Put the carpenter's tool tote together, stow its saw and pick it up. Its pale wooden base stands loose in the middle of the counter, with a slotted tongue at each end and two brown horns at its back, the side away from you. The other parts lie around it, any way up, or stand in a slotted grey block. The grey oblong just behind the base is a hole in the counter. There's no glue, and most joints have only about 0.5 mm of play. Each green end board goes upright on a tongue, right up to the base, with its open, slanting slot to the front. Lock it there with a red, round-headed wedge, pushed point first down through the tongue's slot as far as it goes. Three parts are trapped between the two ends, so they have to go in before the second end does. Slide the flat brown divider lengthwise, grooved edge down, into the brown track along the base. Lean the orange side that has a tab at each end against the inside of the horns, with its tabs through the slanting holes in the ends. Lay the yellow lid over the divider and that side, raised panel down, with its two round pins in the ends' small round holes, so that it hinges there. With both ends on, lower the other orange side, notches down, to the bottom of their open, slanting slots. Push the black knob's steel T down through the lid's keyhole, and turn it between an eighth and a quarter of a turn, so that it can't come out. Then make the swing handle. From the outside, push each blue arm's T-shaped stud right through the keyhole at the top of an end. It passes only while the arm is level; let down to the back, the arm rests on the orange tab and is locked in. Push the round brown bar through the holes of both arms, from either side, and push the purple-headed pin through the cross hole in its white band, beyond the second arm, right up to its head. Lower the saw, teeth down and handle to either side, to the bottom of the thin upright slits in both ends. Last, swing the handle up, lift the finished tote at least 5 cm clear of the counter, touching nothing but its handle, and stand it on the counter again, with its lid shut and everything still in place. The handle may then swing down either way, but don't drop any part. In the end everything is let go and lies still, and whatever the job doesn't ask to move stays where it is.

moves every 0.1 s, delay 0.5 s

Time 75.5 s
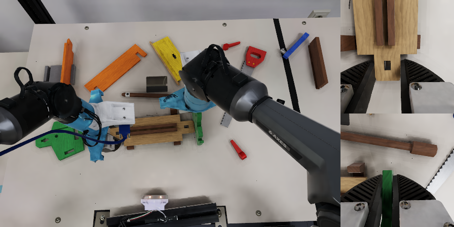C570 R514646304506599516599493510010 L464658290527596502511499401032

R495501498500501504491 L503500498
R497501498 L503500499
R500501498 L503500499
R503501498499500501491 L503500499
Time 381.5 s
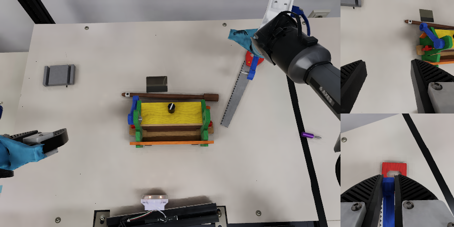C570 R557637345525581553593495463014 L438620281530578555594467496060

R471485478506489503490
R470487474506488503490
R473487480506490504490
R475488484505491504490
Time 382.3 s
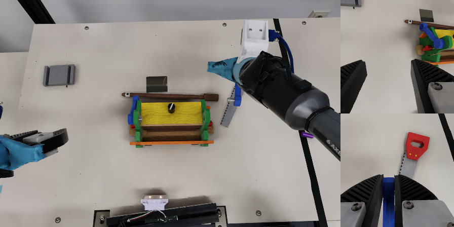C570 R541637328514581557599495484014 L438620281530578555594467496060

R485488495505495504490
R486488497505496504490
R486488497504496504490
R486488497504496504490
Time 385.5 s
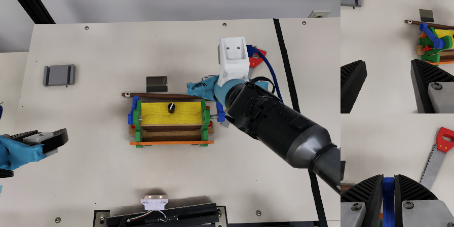C570 R527634318499579562600501500014 L438620281530578555594467496060

hold
hold
R499499500
R498499500
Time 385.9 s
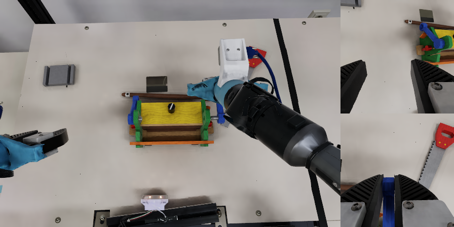C570 R527635318501580560600500498014 L438620281530578555594467496060

R497499501
R496500501
R496500501
R496500500
R496499501
R496499501
R496500500
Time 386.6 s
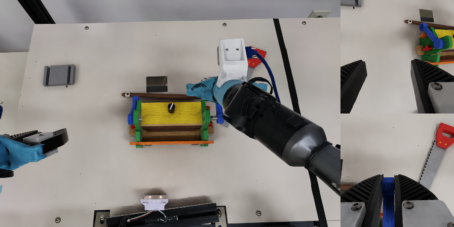C570 R527635318501580560600500498014 L438620281530578555594467496060

R496500500
R498500501
hold
hold
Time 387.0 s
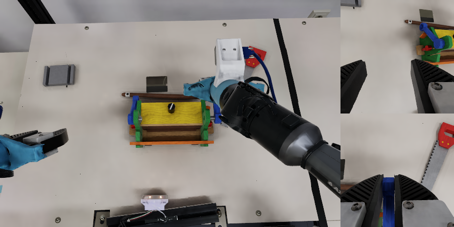C570 R525635318501580560600500498014 L438620281530578555594467496060

hold
R497500500
R494500500
R494500500
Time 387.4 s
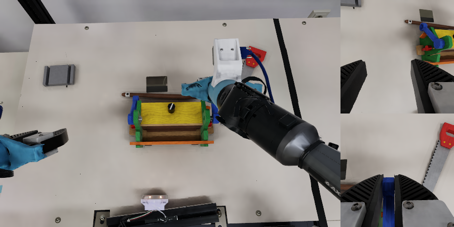C570 R524635318501580560600500498014 L438620281530578555594467496060

R493500500
R493500500
R494500500
R496500500
R497500500
R497500500
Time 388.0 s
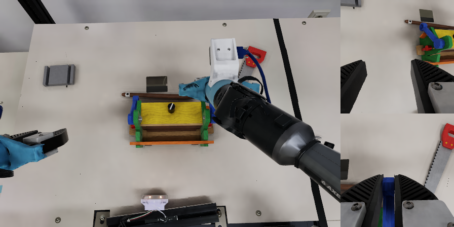C570 R523635318501580560600500499014 L438620281530578555594467496060

R497500500
R497500500
R497500500
R497500500
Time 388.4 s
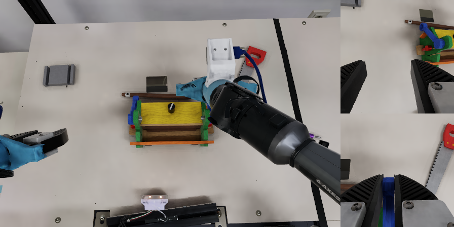C570 R522635318502580560600499498014 L438620281530578555594467496060

R498500500
R498500500
R498500500
R498500500
R498500500
R498500500
R498500500
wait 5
R499506500494500500490
R500511499488500500490
R502516497481500500490
R505519495478500499490
R506520492476500499490
R505521490476500499490
R505514492483500499490
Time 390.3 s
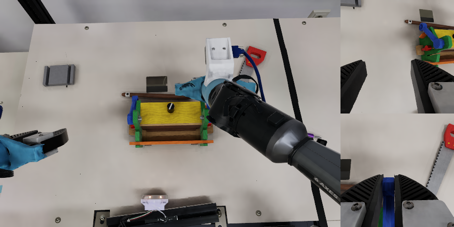C570 R521635318501581559600499499014 L438620281530578555594467496060

R505513491484500499490
R505512491484500499490
R505512490484500499490
R505509491488500499490
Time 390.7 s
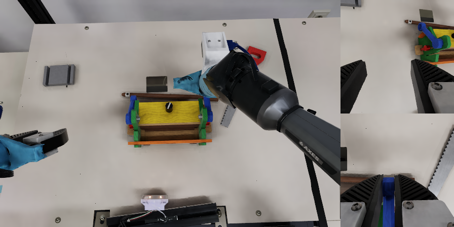C570 R520641318501592539600499499014 L438620281530578555594467496060

R505508492489500499490
R505508492489500499490
R505509491487500500490
R505509490487500500490
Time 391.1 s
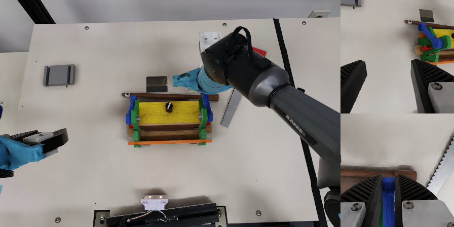C570 R520644316502597523600498500014 L438620281530578555594467496060

R505507492490500500490
R504504494493500500490
R505502495496500500490
R505501496497500500490
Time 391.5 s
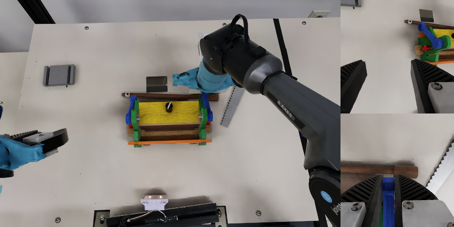C570 R520647315502599513600498500014 L438620281530578555594467496060

R505501496
R505501496
R504501496
R503501496
